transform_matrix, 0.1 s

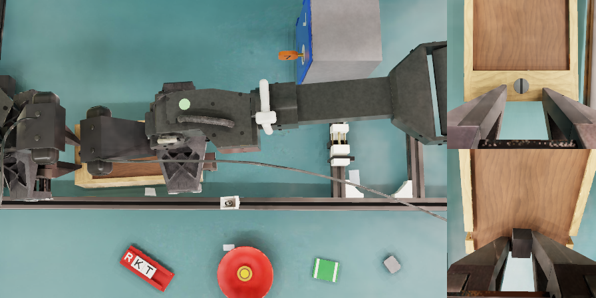R -29 80 71, 1 0 -100, 100 7 1, 15. L -41 250 75, 3 -53 -85, -100 -5 -1, 29. Camera -162 14 804, 18 1 -98, 1 -100 -1
right matrix: -0.075 0.997 0.005 -0.029 0.997 0.075 0.003 0.080 0.003 0.006 -1.000 0.071; gripper: 0.015
left matrix: 0.041 -0.999 0.033 -0.041 -0.846 -0.052 -0.531 0.250 0.532 -0.006 -0.847 0.075; gripper: 0.029

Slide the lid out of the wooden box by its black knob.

right matrix: -0.075 0.997 0.005 -0.026 0.997 0.075 0.005 0.054 0.004 0.006 -1.000 0.072; gripper: 0.000
left matrix: 0.043 -0.999 0.034 -0.041 -0.848 -0.054 -0.527 0.250 0.528 -0.006 -0.849 0.072; gripper: 0.028
